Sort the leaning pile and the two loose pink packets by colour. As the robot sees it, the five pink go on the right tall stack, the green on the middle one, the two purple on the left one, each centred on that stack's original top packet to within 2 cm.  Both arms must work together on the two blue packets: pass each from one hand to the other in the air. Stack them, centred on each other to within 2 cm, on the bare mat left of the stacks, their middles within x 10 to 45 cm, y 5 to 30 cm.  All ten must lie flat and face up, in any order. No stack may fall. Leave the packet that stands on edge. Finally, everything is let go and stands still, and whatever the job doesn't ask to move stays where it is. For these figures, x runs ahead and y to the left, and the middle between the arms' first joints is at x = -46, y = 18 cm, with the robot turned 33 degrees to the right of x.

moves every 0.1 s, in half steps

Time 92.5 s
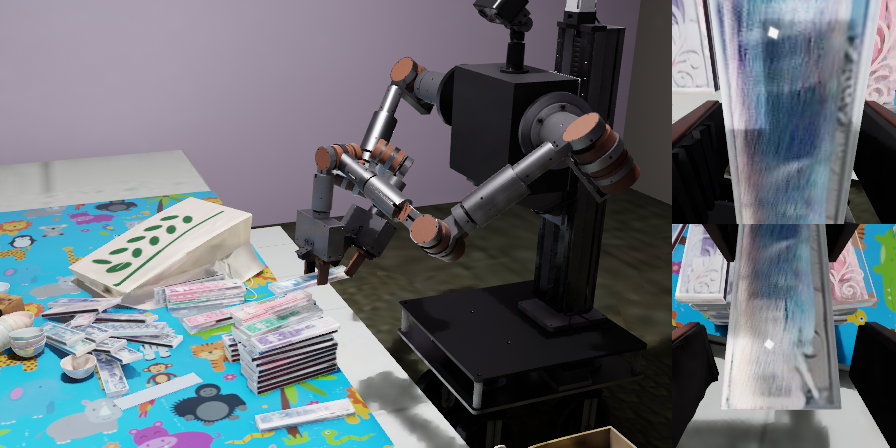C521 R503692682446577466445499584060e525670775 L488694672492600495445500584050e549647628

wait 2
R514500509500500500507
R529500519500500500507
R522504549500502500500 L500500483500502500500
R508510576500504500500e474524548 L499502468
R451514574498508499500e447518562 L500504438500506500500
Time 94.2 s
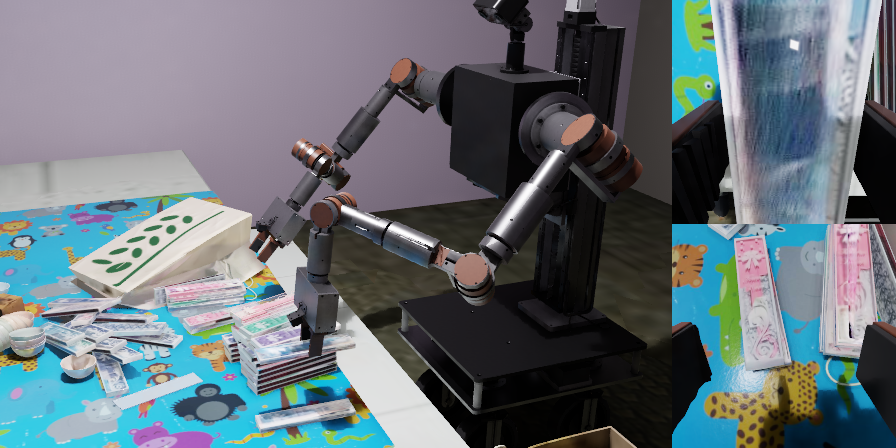C521 R448701727441577476462500593066e500674816 L487705609490599497465499594050e565652585

R393516565500510500500 L505606453499502497500
R411514555502508501500 L505592470
R428510544502506501500 L504576478500502500500e517530513
R450506531 L503554486e512526513
R464504523500504500500 L505538493
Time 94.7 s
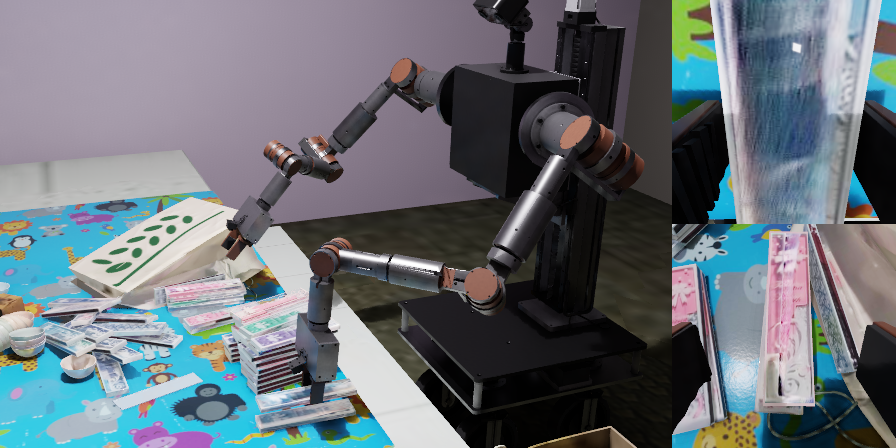C521 R426705741440577480468499595066e495671825 L488728600491600497467500594050e570659586

R483502511e504504500 L501516496
Re506506496
hold
hold
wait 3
R506516502 L500512500
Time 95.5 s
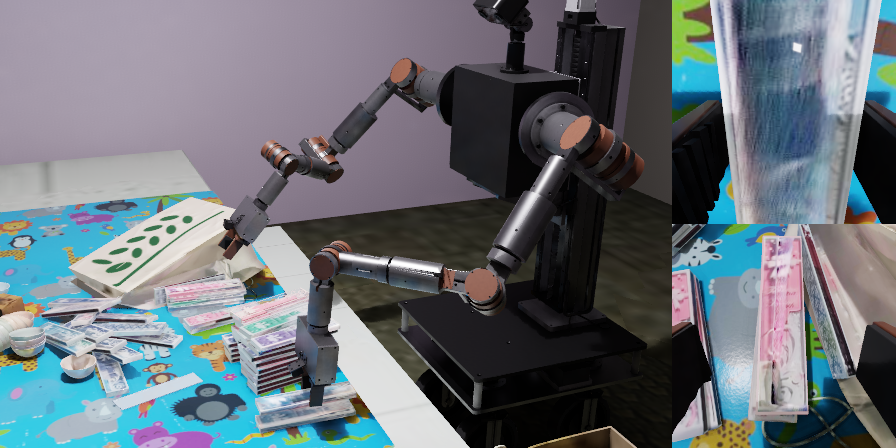C521 R424705741440577481469499595066e495671825 L488729600491600497467500594050e570659586

R510530502 L500526500
R518558504 L502530501
R523578506 L502528501
R523582508 L502516501500502500514
R515574506 L502504501500500500511
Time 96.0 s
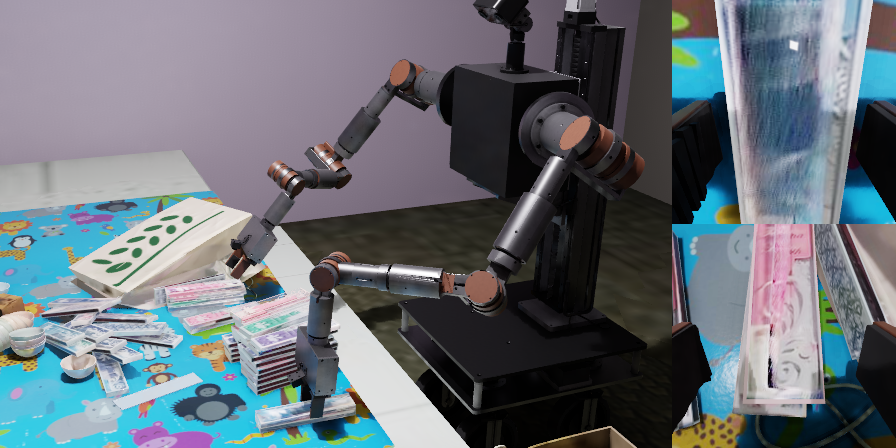C521 R428720742439577480469499595066e501676827 L488735600490600497467499594058e571661587

R508552503 L501484498
R504536501 L500468500
R502518501500500500473 L498434499
R502504501500500500473 L498408499
R500486500500500500490 L502394490
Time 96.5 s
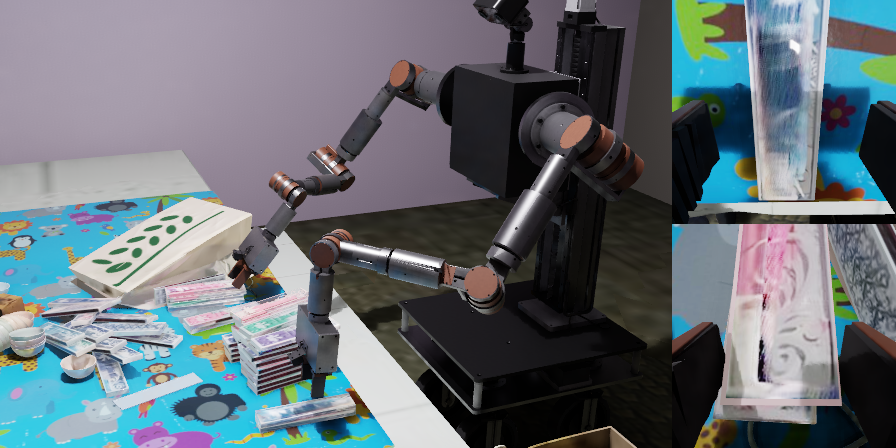C521 R429727742439577480468499595049e504678827 L489720600491600497467500594061e570657584

R501470498500500500491 L506392483e493478485
R501454492500500500491 L518422464500500500511e508488479
R503444486 L528456453500500500511
R502452484e498498482 L527478457
R501470485e502502484 L518492468
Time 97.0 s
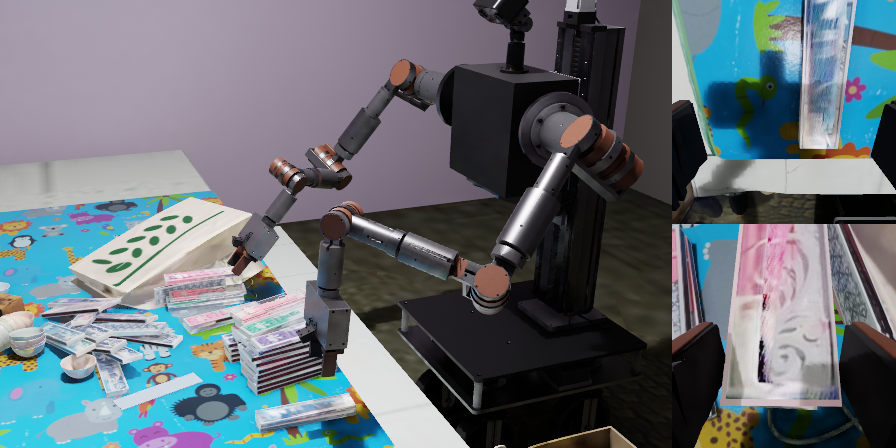C521 R430717740440577480469499595049e501677825 L494705591491600497467500594072e572654578

R503488492 L510496485
R501496498 L504500495
hold
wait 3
R511492487500498500490
R522484474500494500490
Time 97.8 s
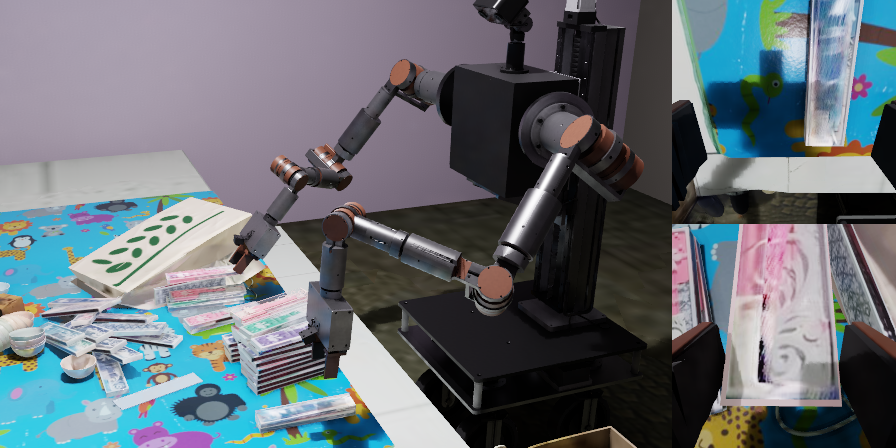C521 R432714738440577480468499595049e502677822 L495705589491600497467500594072e573654577

R542468450497490501490
R557458434500486500490
R572448414500482500490
R578440405497482501490
R582444405498480499490
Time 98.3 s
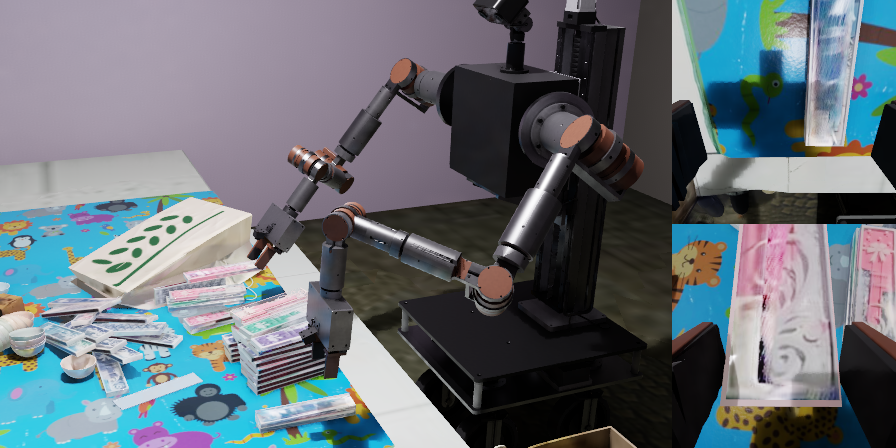C521 R449702718444577471454500589049e503675810 L495705589491600497467500594072e573654577

R584448401500480500490
R587462398499480502490e532492418
R590472395499478502490e542494422
R587488402498480499490
R582494405498480499490
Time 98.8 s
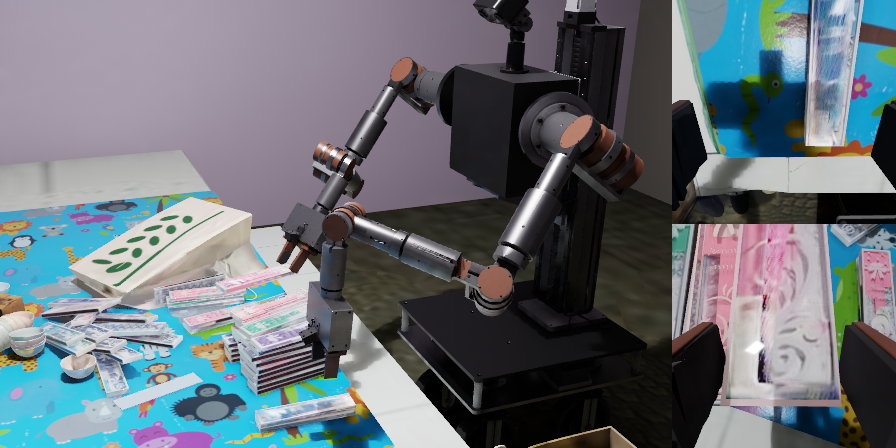C521 R472695692450577461438500579049e511673791 L495705589491600497467500594072e573654577

R558520436500486500490
R532542465500494500490
R514544486
R505534498
R499518502
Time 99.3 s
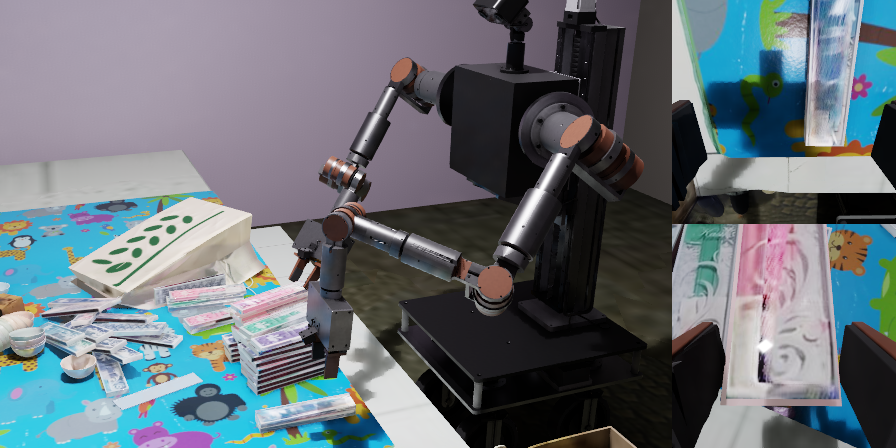C521 R478703685452577458434500575049e516674788 L495705589491600497467500594072e573654577

R500504500
hold
hold
hold
R500500500500500500514
R500500500500500500506
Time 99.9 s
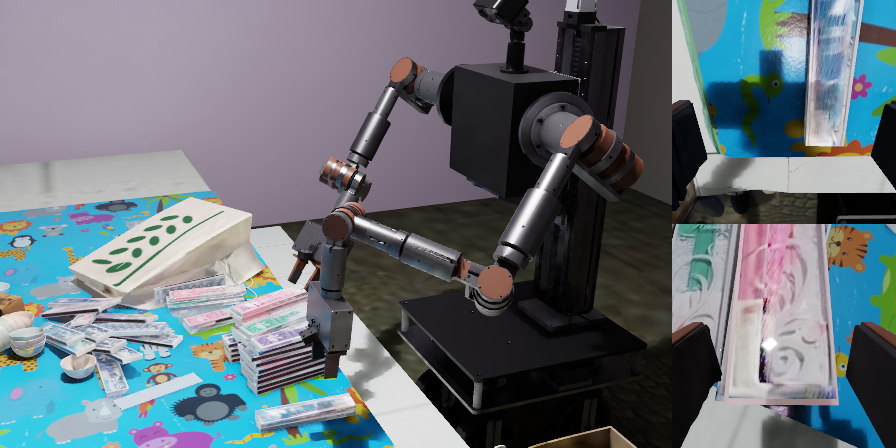C521 R478704685452577459435500576057e516674788 L495705589491600497467500594072e573654577

hold
hold
hold
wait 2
R506486507
R510470512
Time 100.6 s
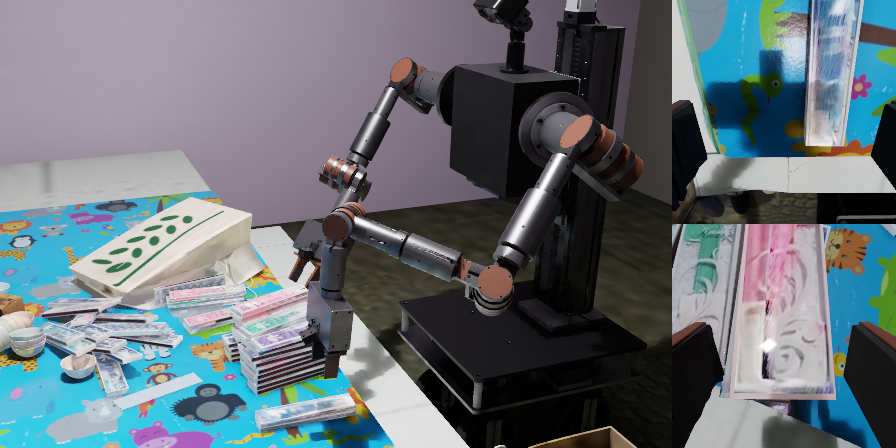C521 R478703685452577458434500576055e516674788 L495705589491600497467500594072e573654577

R486466538500506500511
R460468562500512500511
R430490581500518500500
R412510589500522500500
R405520595500522500500
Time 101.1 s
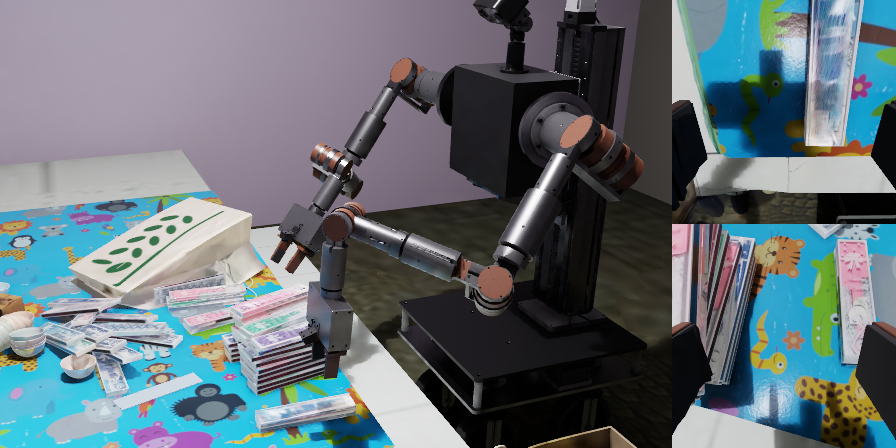C521 R463698704446577466446500584066e509675799 L495705589491600497467500594072e573654577

R404520592500522500500
R403526594502522501500
R406526593502522501500
R412526589500522500500e492508546
R413526585500520500500e495508541
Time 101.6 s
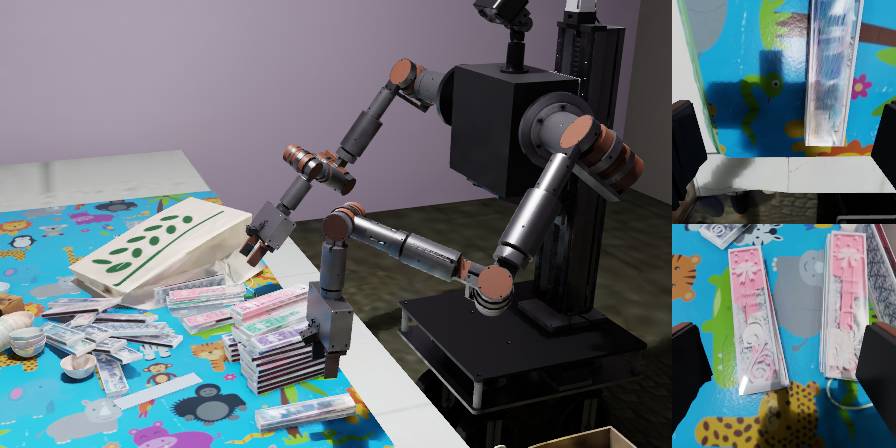C521 R439704728440577477464500593066e504677813 L495705589491600497467500594072e573654577

R431524572501516498500
R444518560501514498500
R459512540502510501500
R474506524502506501500
R489504513
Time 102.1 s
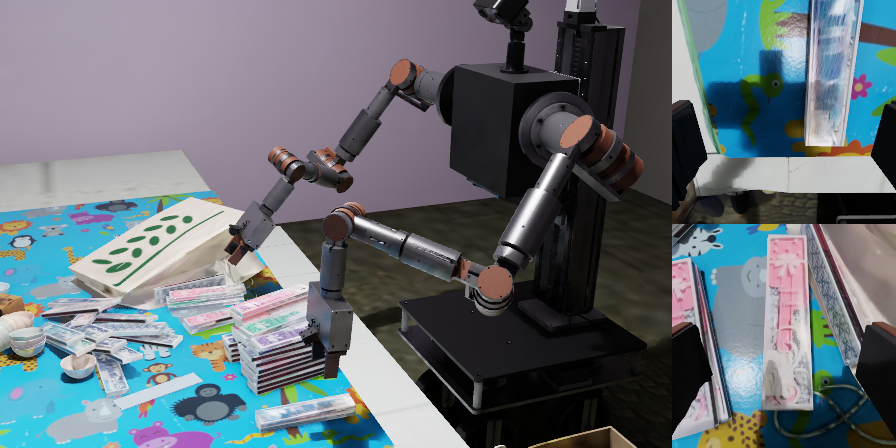C521 R428708739439577484473499596066e502677818 L495705589491600497467500594072e573654577

R496502505
hold
hold
R504514501
R509530503
R517558506
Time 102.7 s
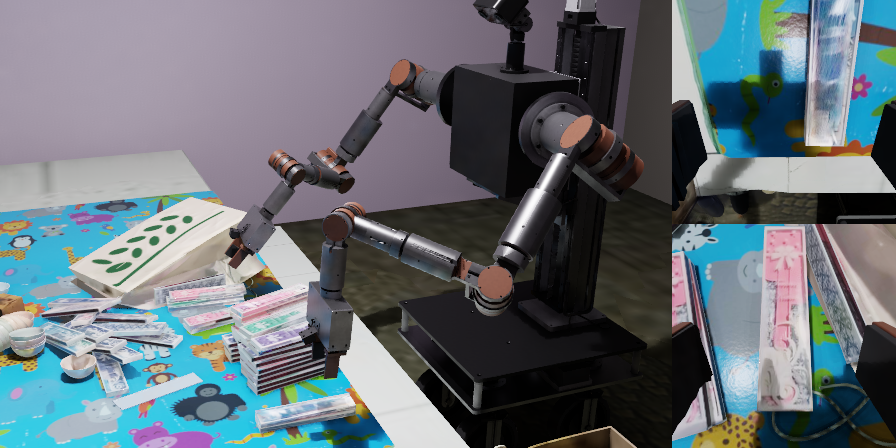C521 R428712740438577483473499596066e504678820 L495705589491600497467500594072e573654577

R521578508
R521582508
R515572506
R508554503
R504536501
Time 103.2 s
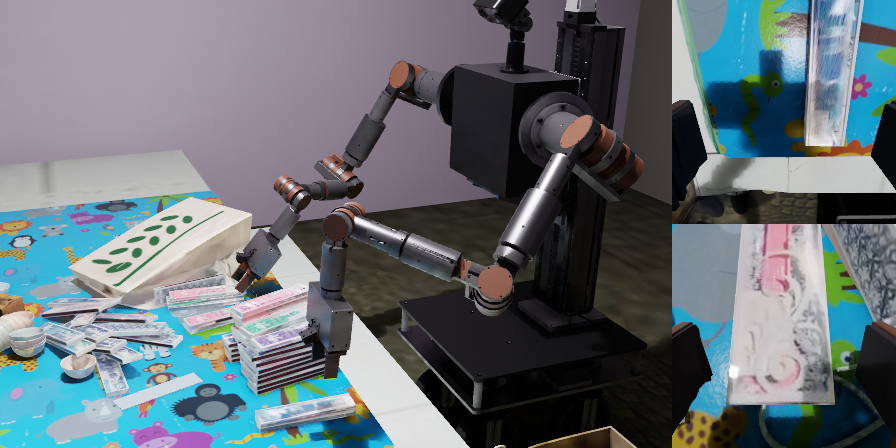C521 R431730741439577484473499596066e510683822 L495705589491600497467500594072e573654577

R502516501500500500473
R502506501500500500473
R500500500500500500491
R500500500500500500491
R500500500500500500491
R500486500
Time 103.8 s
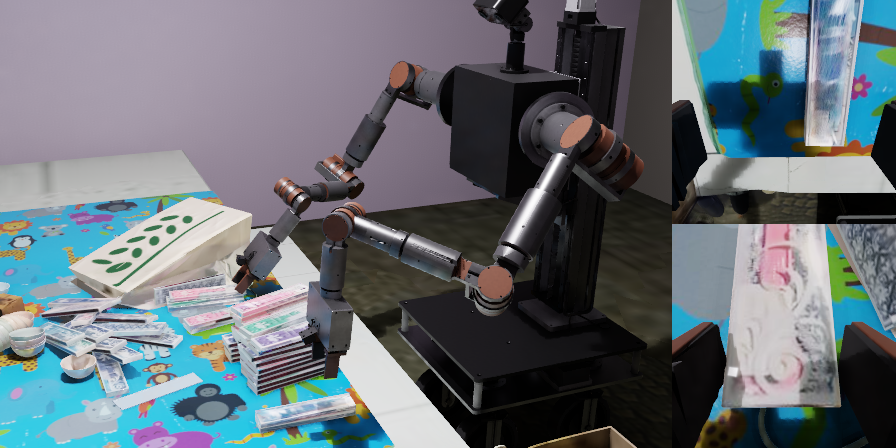C521 R431731741439577484473499596049e511683822 L495705589491600497467500594072e573654577

R501472498
R501456492
R503444486
R501454485
R500470487
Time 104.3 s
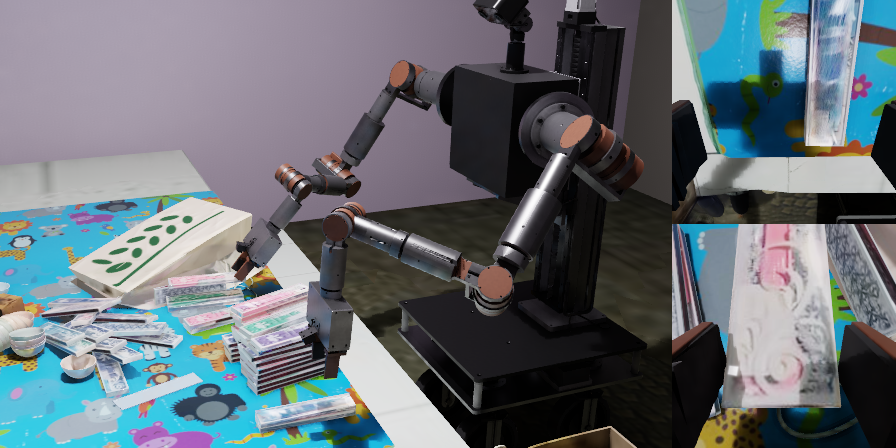C521 R432720739438577484473499596049e508681820 L495705589491600497467500594072e573654577

R501486492e504502489
R501496498e508504495
hold
hold
hold
R509490488500498500490
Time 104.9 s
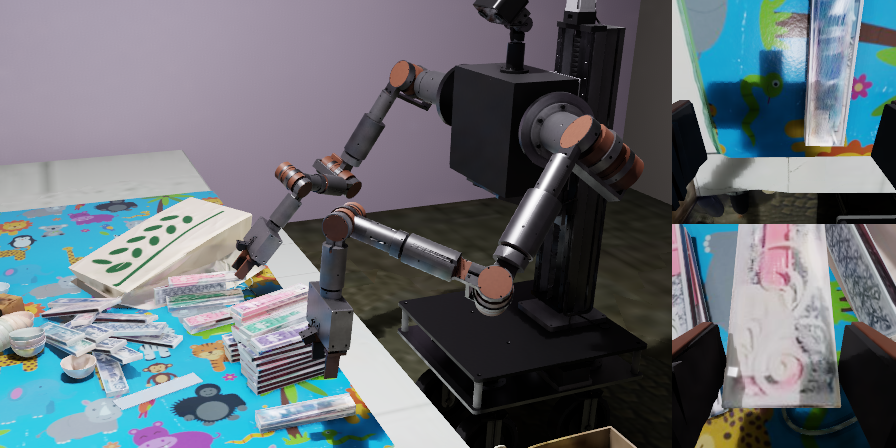C521 R433718738439577483473499596049e509681818 L495705589491600497467500594072e573654577

R520480475500494500490
R539460453498488499490
R554444435498484499490
R564432419499482502490
R571426411499480502490
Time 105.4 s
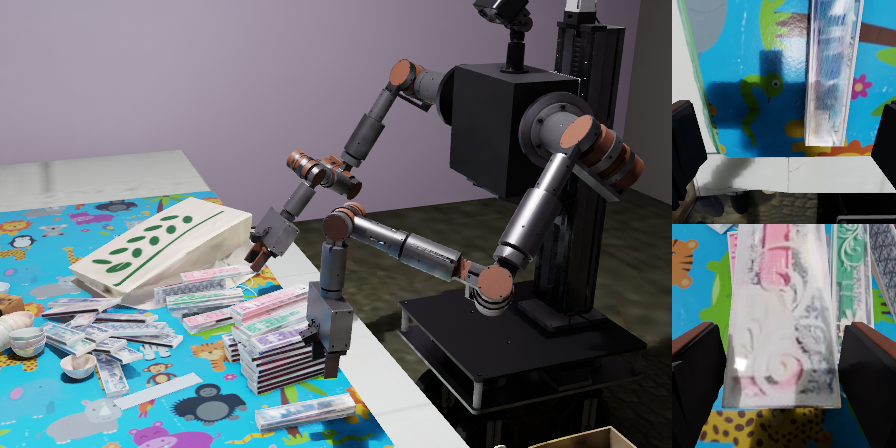C521 R446706723441577476461499592049e509679809 L495705589491600497467500594072e573654577

R578428405498478499490
R575432406498480499490
R582446400499478502490
R584462399499476502490e531484428
R586480400500476500490e537486435
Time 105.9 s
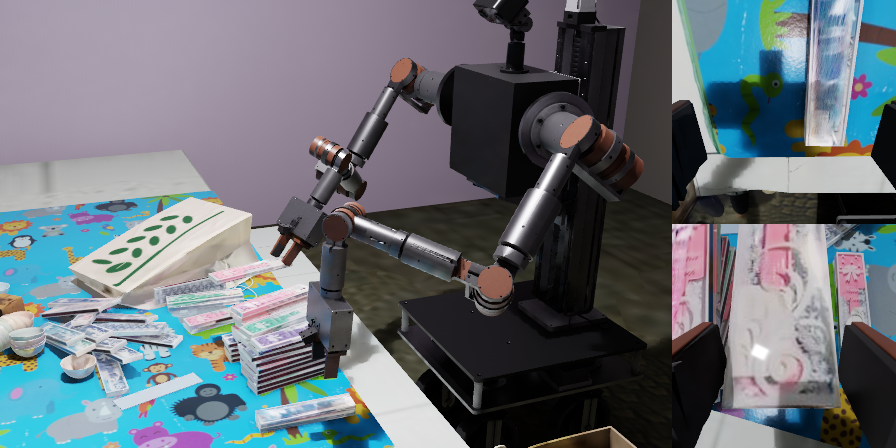C521 R465693700447577465444499583049e512674792 L495705589491600497467500594072e573654577

R583494403498478499490
R557520434498484499490
R533542463500492500490
R513542488
R504534500
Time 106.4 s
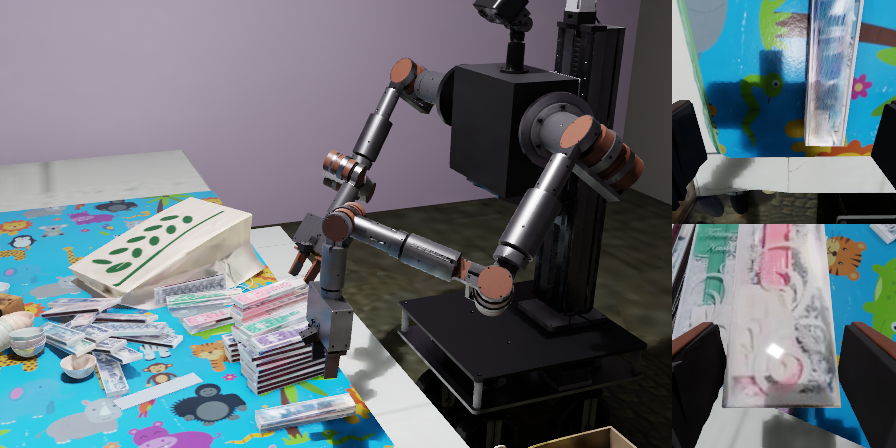C521 R478699685451577459435499576049e519674785 L495705589491600497467500594072e573654577

R502518501e493500508
R500504500e490496503
hold
hold
hold
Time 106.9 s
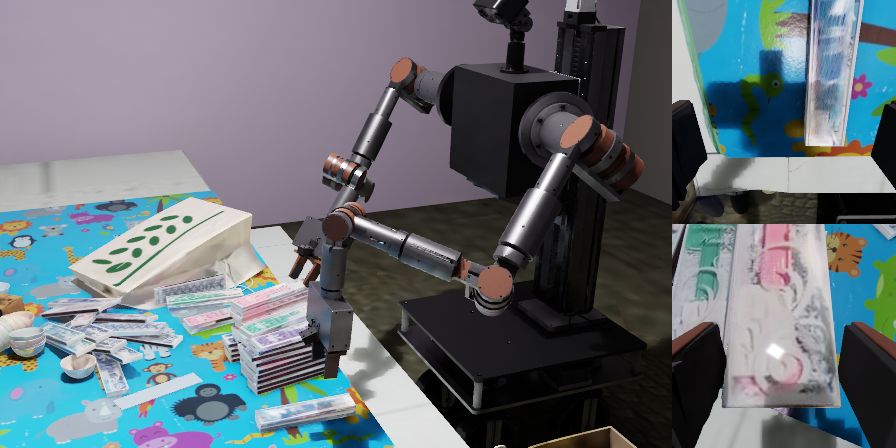C521 R478701685451577459435499576049e518674786 L495705589491600497467500594072e573654577

R499500502500500500514
R500500500500500500506
hold
hold
hold
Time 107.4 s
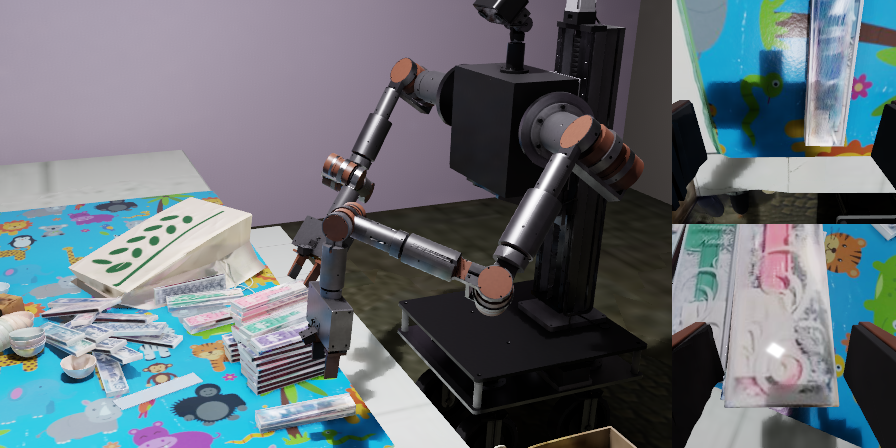C521 R478701685451577459435499576055e518674787 L495705589491600497467500594072e573654577

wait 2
R506484507
R510468512
R484466539500506500512
R455470564500512500512
R423494582500518500500
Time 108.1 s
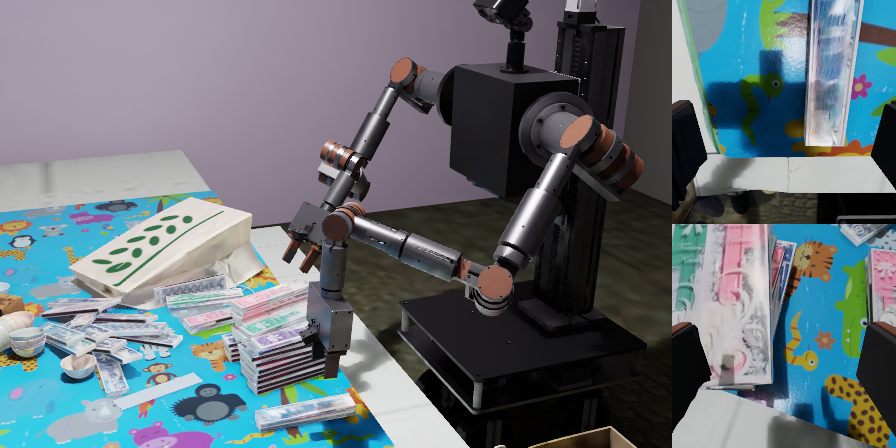C521 R472694695449577461440500580067e514674791 L495705589491600497467500594072e573654577

R405514589500520500500
R401528594500522500500
R402532592500522500500
R405538590500520500500
R404542592500520500500
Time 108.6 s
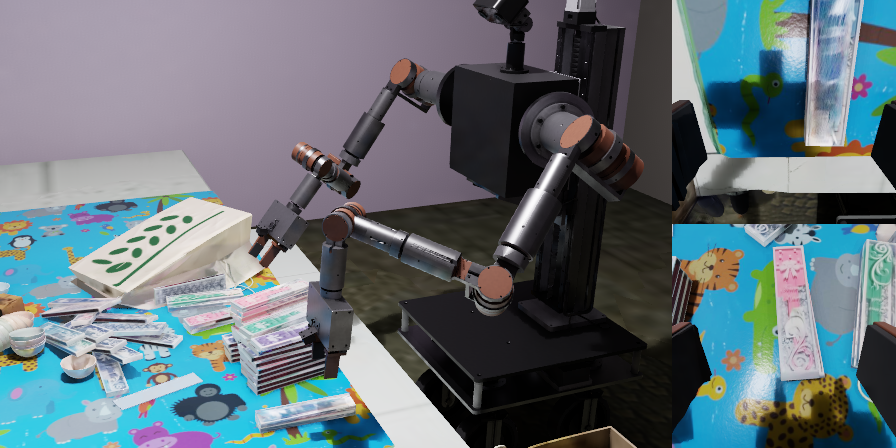C521 R447701719442577472456500590067e507677807 L495705589491600497467500594072e573654577

R410542588503520499500
R413542585503520499500
R430532568500516500500
R440528559500514500500e499506525
R459520540500510500500e501506513
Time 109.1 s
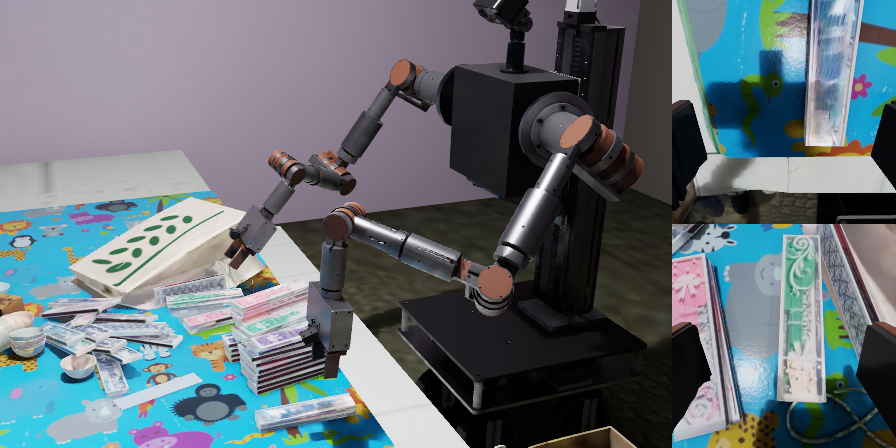C521 R428710737439577481470500595067e504678816 L495705589491600497467500594072e573654577

R476514525
R487506512
R496502505
hold
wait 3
R504514501
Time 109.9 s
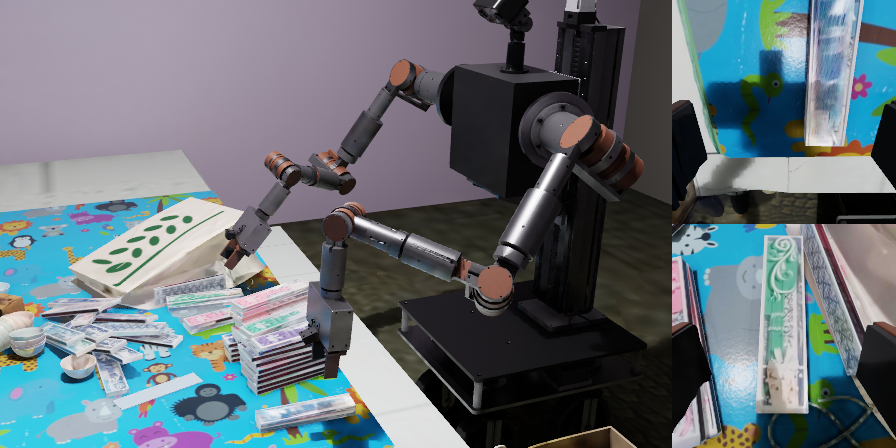C521 R425712739439577482471500596067e505679818 L495705589491600497467500594072e573654577

R508530503
R518558504
R524578505
R521582506
R515574506
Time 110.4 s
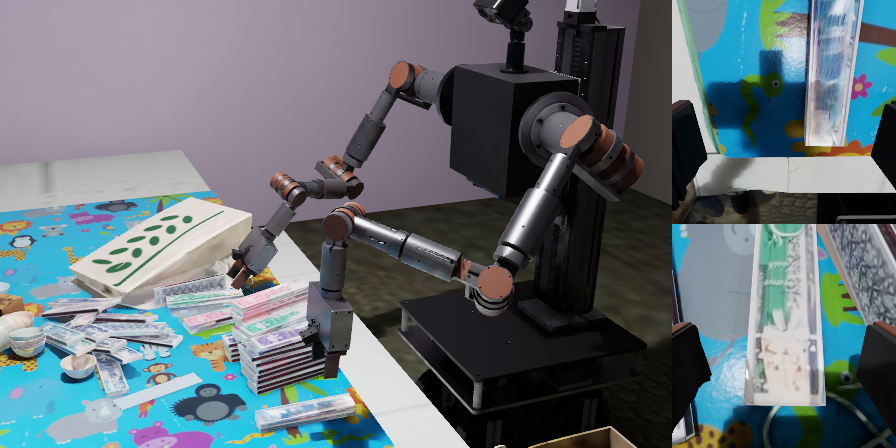C521 R429728740439577482471500596067e511683821 L495705589491600497467500594072e573654577

R508552503
R504534501
R502518501500502500473
R502504501500502500473
R500500500500500500490
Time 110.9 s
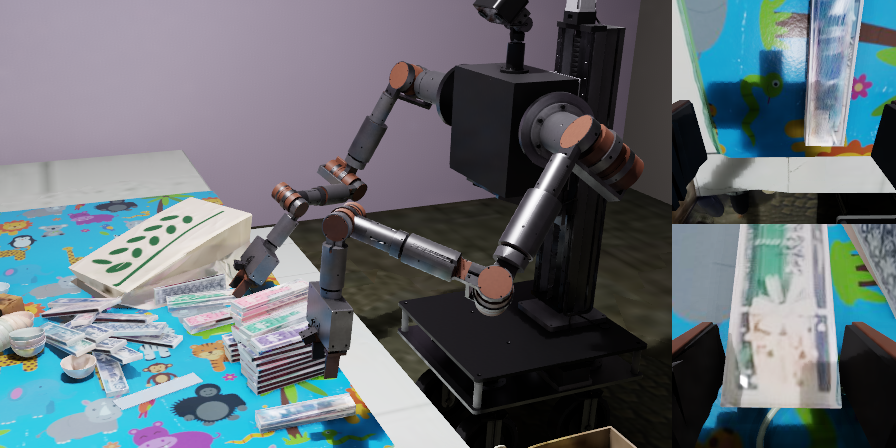C521 R430734740439577482472500596049e513684821 L495705589491600497467500594072e573654577

R500500500500500500491
R500500500500500500491
R500486500
R501472498
R501456492
R503444486
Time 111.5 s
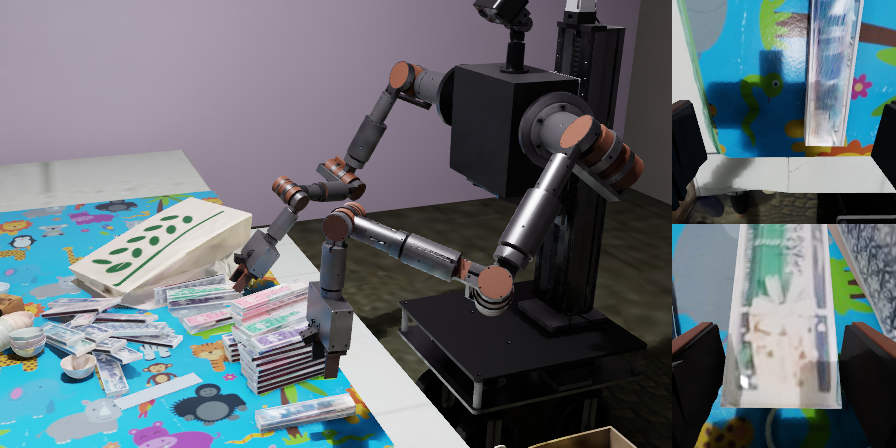C521 R430728740439577483472499596049e512683820 L495705589491600497467500594072e573654577

R501454485
R502470488
R501484492
R499496497
hold
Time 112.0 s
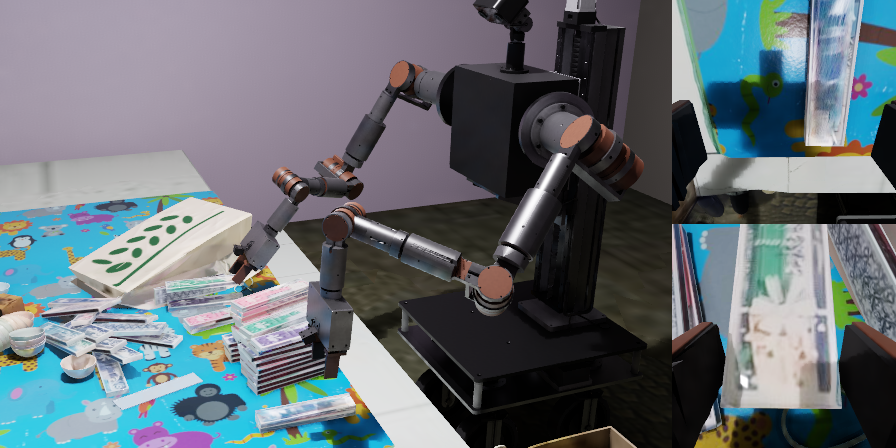C521 R430722738439577482472500596049e510682817 L495705589491600497467500594072e573654577

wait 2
R508490490
R516482480500498500490
R529462462500494500490
R541448447500490500490
R550434433500488500490
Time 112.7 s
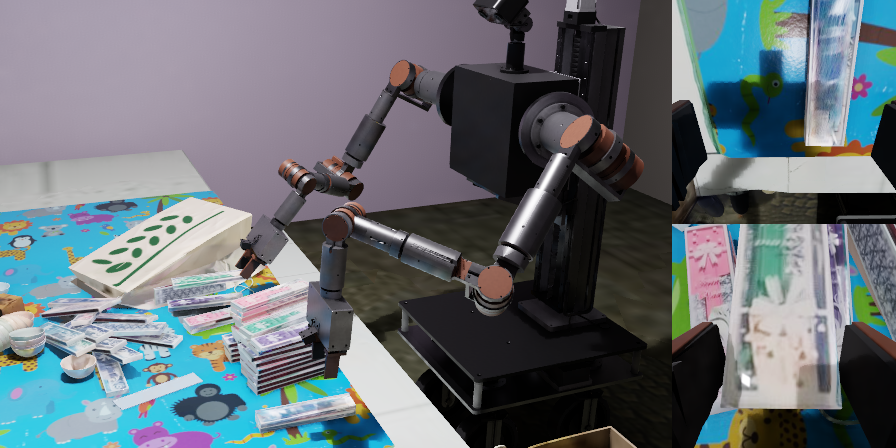C521 R436715730440577480468500595049e510681813 L495705589491600497467500594072e573654577

R558424423500488500490
R560420418497488501490
R561422420497488501490
R565430415497486501490
R568440410499484502490
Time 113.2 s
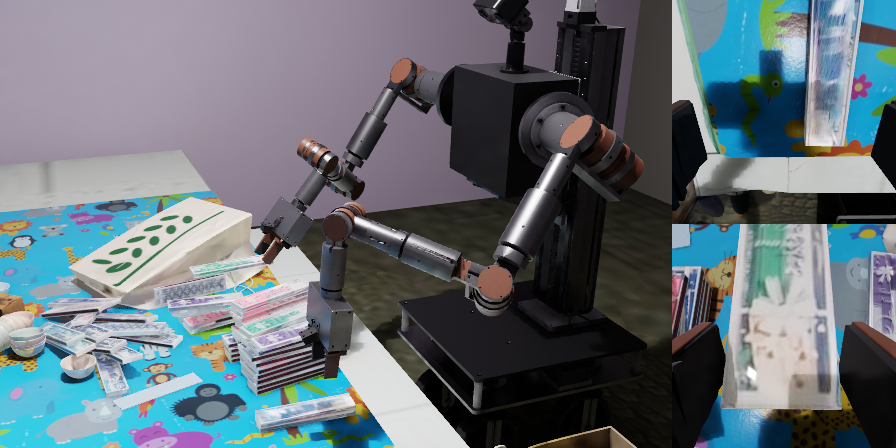C521 R453696710442577472457500590049e511675796 L495705589491600497467500594072e573654577

R573460407500484500490
R577472401498484499490e533476427
R579486401500484500490
R582494400500484500490
R577496407500486500490
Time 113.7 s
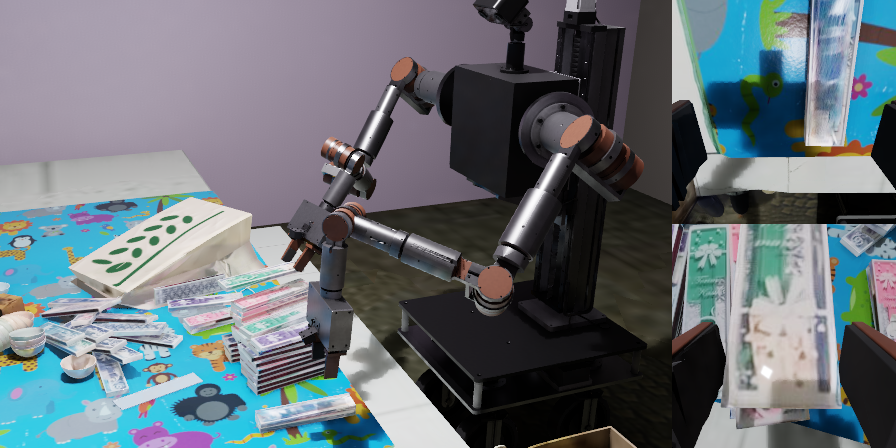C521 R475690682447577465443499582049e519669777 L495705589491600497467500594072e573654577

R572500416501486498490
R554514435498490499490e504474472
R539528453498492499490e492482486
R515530478
R503530497
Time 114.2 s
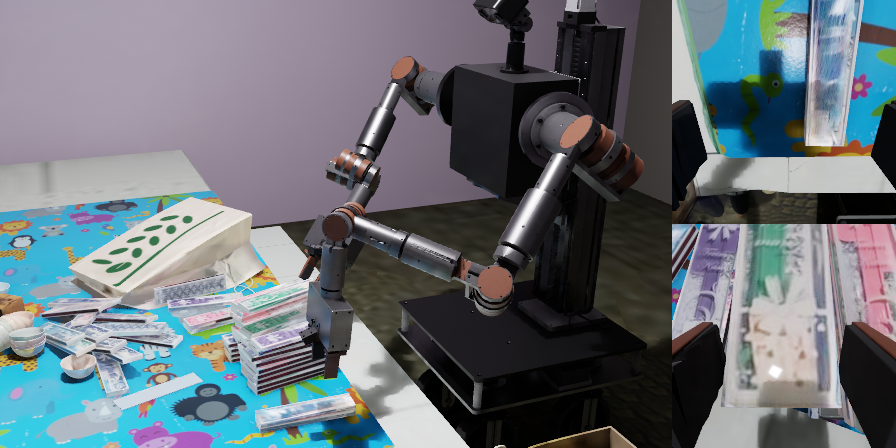C521 R485695669451577460437500578049e522664771 L495705589491600497467500594072e573654577

R500516500
R502506501e491496501
R500500500e489494500
hold
hold
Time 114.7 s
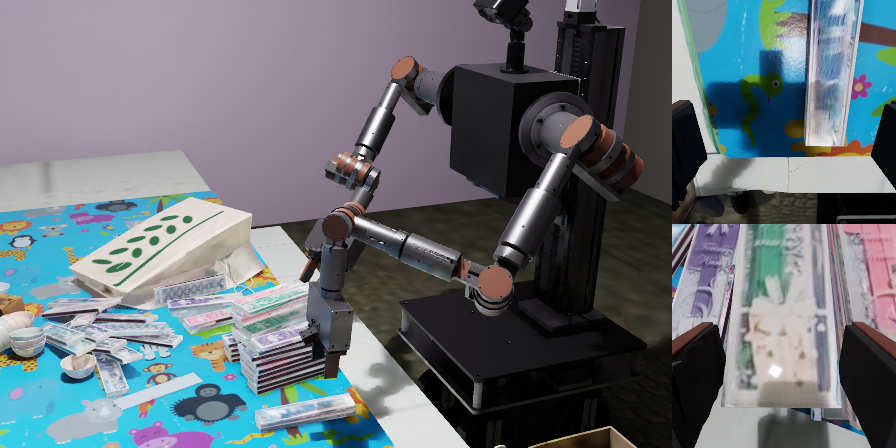C521 R485696669450577460437500578049e521664772 L495705589491600497467500594072e573654577

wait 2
R502512501
R506524500500502500490
R506540502
R502548501e490504509
R500538500e484498509
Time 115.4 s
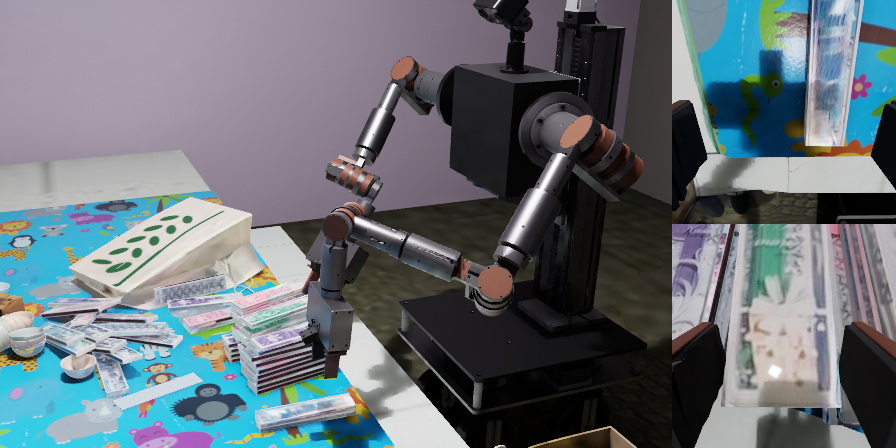C521 R486705669450577461438500579049e521666773 L495705589491600497467500594072e573654577

R496524500
R499512502
hold
hold
hold
hold
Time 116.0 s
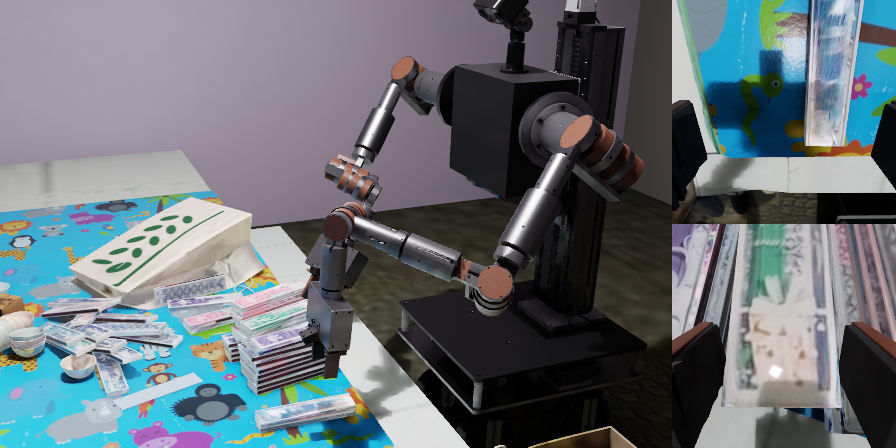C521 R486707669450577461438500578049e520666774 L495705589491600497467500594072e573654577

R500500500500500500514
R500500500500500500506
hold
hold
hold
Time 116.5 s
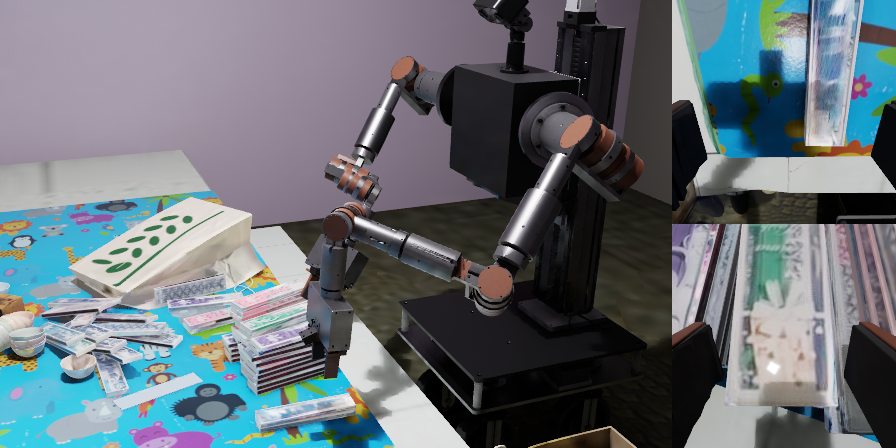C521 R486707669450577461438500578055e520666774 L495705589491600497467500594072e573654577

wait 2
R507484505
R512468509
R516442521
R518420537500502500500
R471450562499508502511e454496532
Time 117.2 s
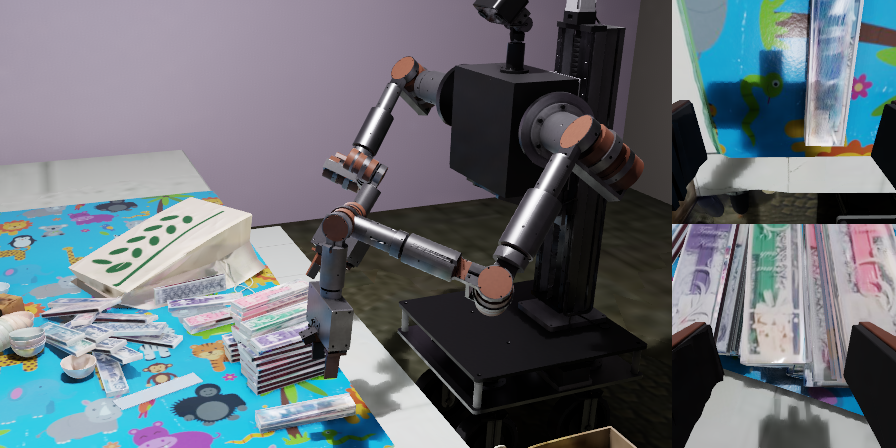C521 R489694676450577461439500579059e517666777 L495705589491600497467500594072e573654577

R426482585499514502511e439508561
R402502598501516503500
R404508592500516500500
R403514596500516500500
R406516593500516500500
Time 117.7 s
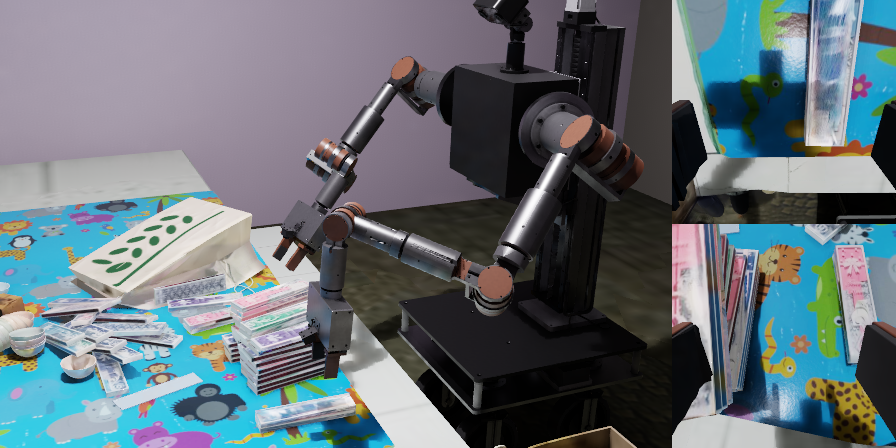C521 R465695700444577469451500587066e504669794 L495705589491600497467500594072e573654577

R405526595502516501500
R405532595502514501500
R410544593500514500500e491520571
R413550590500516500500e500522564
R419556587503516499500
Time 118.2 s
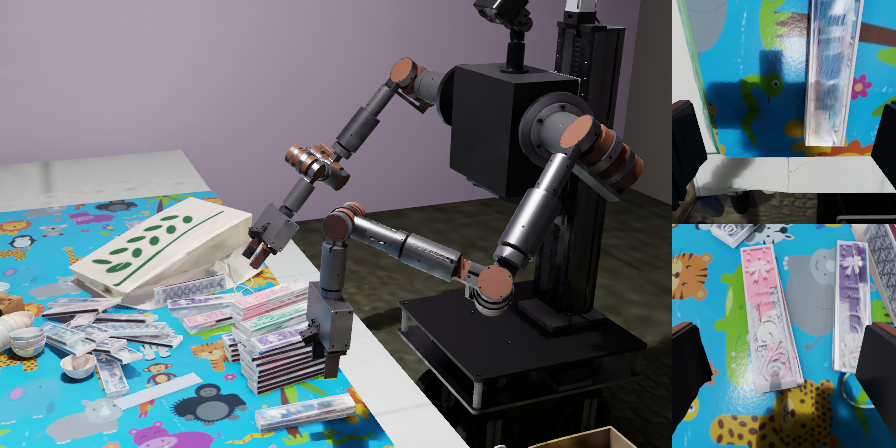C521 R441705724440577477464500593066e499673813 L495705589491600497467500594072e573654577

R420552583503514499500
R437540566500510500500
R447536557500508500500
R464526540503506499500
R478516526
